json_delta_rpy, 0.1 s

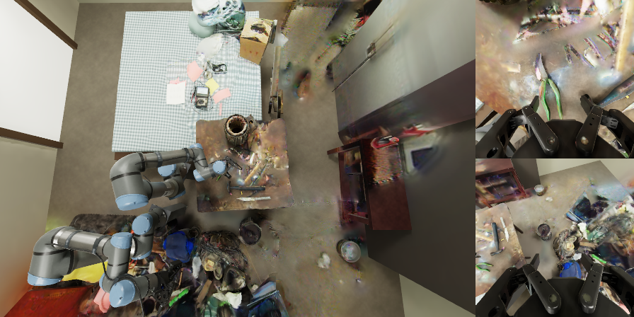R 373 -259 432, 49 -2 -87, -1 -100 2, 87. L 343 308 67, -1 0 -100, 93 -37 0, 88. Camera 480 245 1391, -5 14 -99, 94 35 0

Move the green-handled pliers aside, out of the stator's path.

{"left": {"position": {"x": -4.9, "y": 1.0, "z": -0.9}, "rotation": {"roll": 0.1, "pitch": 0.0, "yaw": 2.1}}}
